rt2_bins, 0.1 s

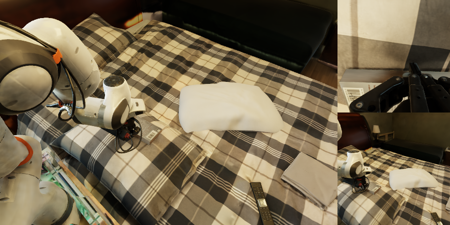R 387 86 443, 2 1 -100, -19 98 1, 0. Camera 117 -393 1230, 48 42 -77, 66 -75 0

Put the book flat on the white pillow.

0 137 129 126 128 128 128 255
